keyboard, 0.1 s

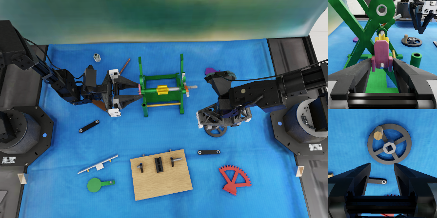R 171 707 218, -1 100 0, 99 1 14, 35. L -84 681 326, 100 -1 8, 8 0 -100, 30. Camera 771, 0 93 36, 100 0 0

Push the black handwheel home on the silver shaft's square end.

R> d2 w2 e2 L> x7
